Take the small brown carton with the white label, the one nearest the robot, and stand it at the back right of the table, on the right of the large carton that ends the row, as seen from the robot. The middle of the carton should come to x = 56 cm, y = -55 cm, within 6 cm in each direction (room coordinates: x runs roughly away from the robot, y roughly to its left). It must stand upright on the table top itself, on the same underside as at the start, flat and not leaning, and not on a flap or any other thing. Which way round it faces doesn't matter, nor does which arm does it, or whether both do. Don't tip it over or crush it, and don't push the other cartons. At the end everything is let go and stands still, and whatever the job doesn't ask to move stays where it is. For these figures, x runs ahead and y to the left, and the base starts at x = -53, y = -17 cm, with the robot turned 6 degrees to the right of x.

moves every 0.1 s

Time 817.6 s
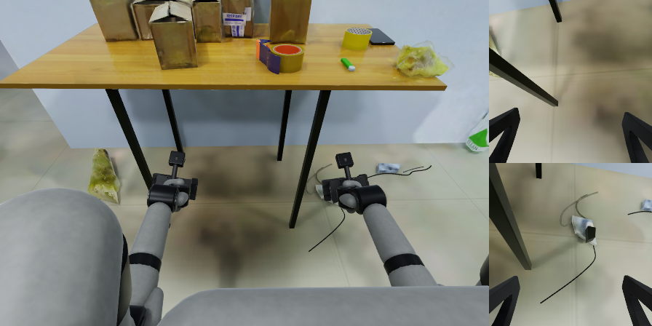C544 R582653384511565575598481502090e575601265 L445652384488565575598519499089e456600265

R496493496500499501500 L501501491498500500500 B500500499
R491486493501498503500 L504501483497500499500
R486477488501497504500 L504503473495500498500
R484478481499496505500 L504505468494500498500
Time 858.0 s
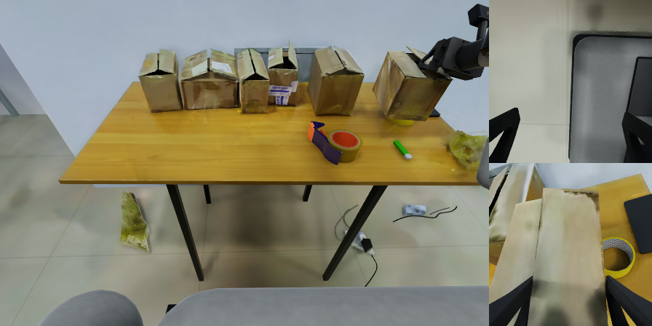C544 R621566413492556582597524493059e591557302 L453708280499599515600500502089e458604213

R501498501
hold
hold
hold
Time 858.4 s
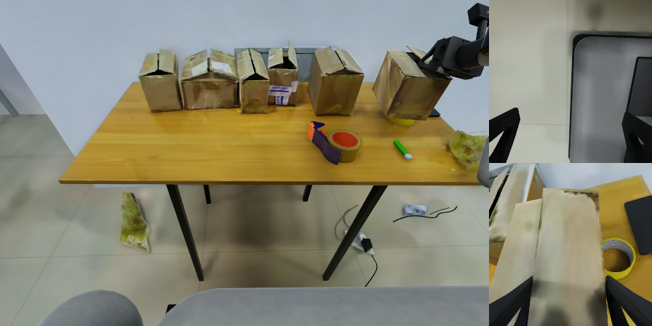C544 R621566413492556582597524493059e591556302 L453708280499599515600500502089e458604213

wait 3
B506500500
B511500500
B516500500
B519499500
B520499500
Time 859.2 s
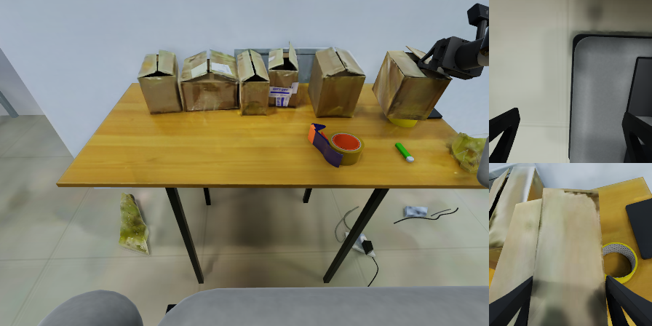C544 R624566411492556582597524493059e593557300 L456709279499599515600500501089e460604212

B520499500
B520499500
B519498500
B519498500
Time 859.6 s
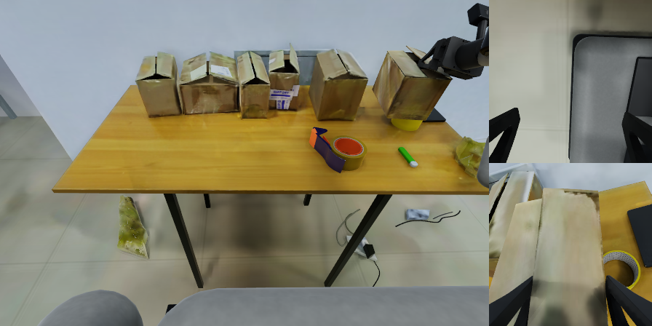C544 R623564413491556582597524494059e594555301 L457707278499599515600500502089e462602211

B519498500
B520498500
B520498500
B520498500
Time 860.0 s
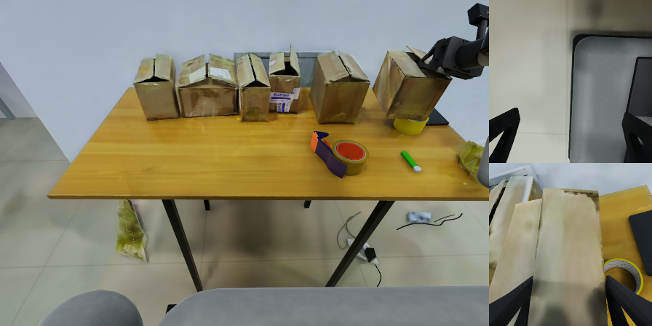C544 R626567412491556582597524494059e595558301 L458710278499599515600500502089e463605211

B520498500
B519498500
B519498500
B519498500
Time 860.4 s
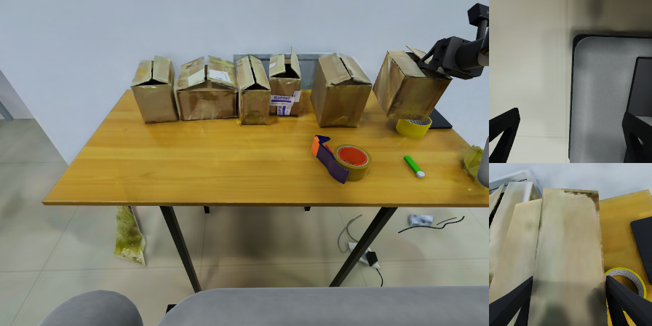C544 R621562407492556582597524493059e590553296 L453705274499599515600500501089e457600207

B520498500
B520498500
B520498500
B520498500
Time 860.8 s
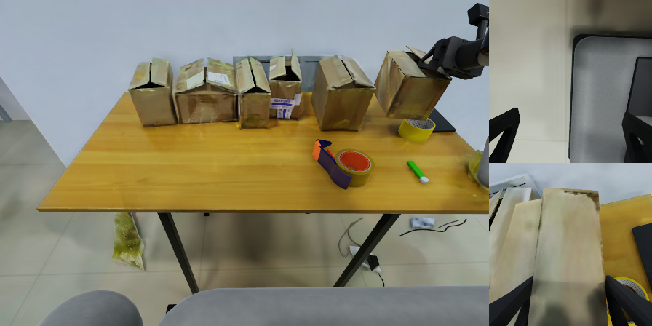C544 R625564410492556582597524492059e593555299 L456707279500599515600500500089e460602212

B519498500
B519498500
B519498500
B520498500
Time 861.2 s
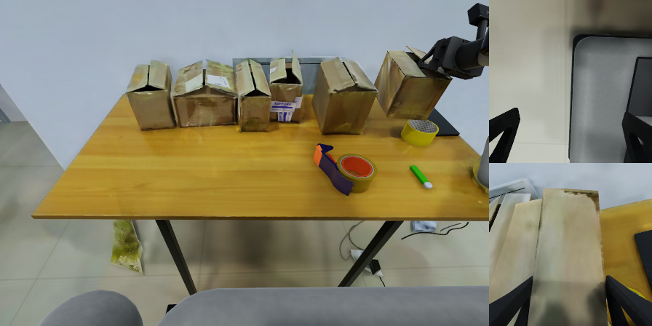C544 R621566413491556582597524494059e592556302 L455708278499599515600500503089e460604211

B520498500
B520498500
B520498500
B519498500
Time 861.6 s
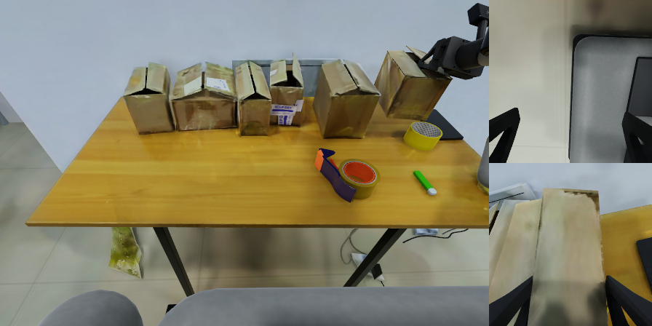C543 R624566413491556582597524494059e593556302 L456709280499599515600500502089e461604213

B519498500
B519498500
B520498500
B520498500
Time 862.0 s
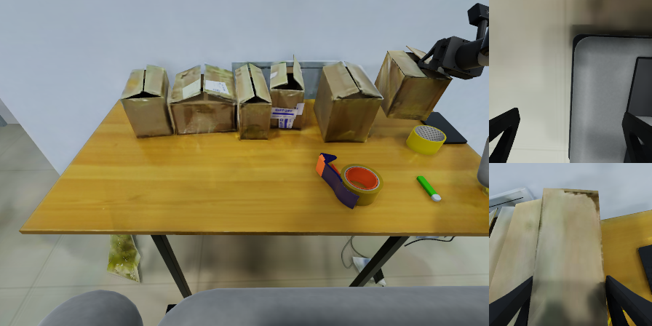C544 R624566409492556582597524493059e593556298 L456708276499599515600500502089e460603209

B520498500
B520498500
B519498500
B519498500
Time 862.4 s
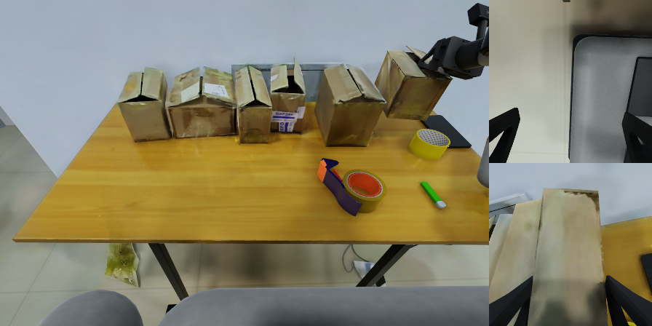C544 R623566411492556582597524493059e592557300 L455709278499599515600500501089e460604211

B519498500
B520498500
B520498500
B520498500
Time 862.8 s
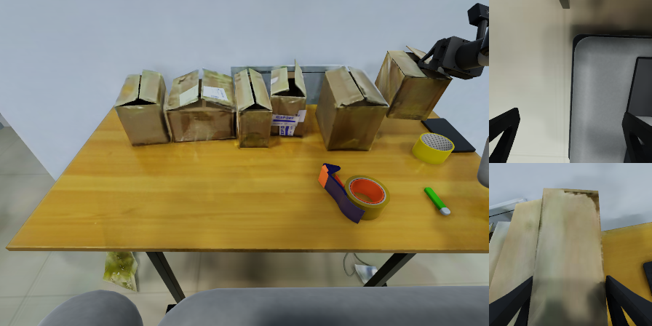C544 R624566410493556582597524492059e592557299 L454709279500599515600500500089e458604212

B520498500
B520498500
B519498500
B519498500
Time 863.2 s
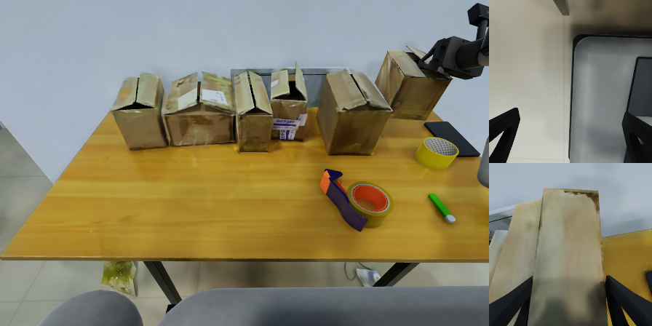C544 R623564411491556582597524494059e593555300 L456707277499599515600500502089e461602210

B519498500
B519498500
B520498500
B515498500
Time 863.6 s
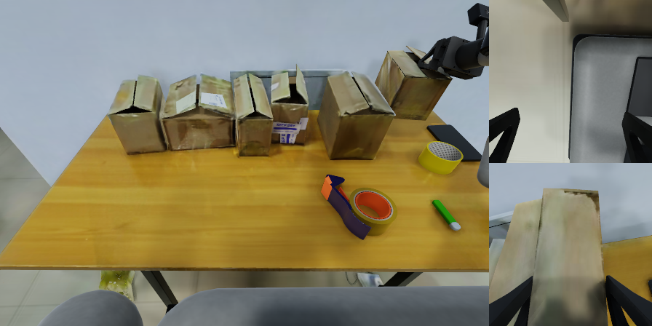C544 R621564413491556582597524495059e591555302 L454707278499599515600500503089e460602211

B510498500
B505499500
hold
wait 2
R501506500
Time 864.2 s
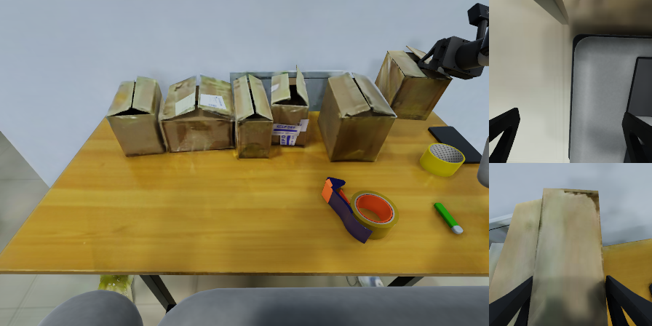C543 R629563411493556582597524492059e596554300 L459706280500599515600500500089e463601213

R501512500
R502525499
R502536497
R501541496
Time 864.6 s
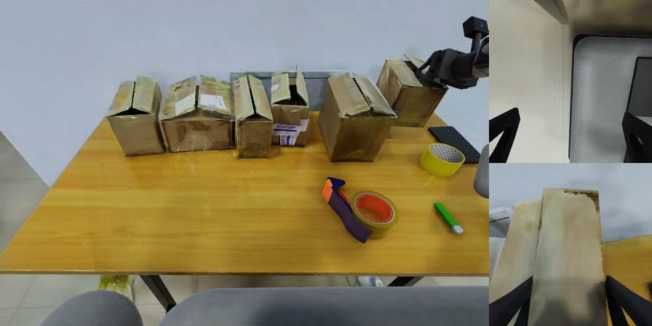C543 R630572410494557582597523492059e596558299 L459706280500599515600500500089e463601213

R500535497
R500521499
R499515500
R499514500
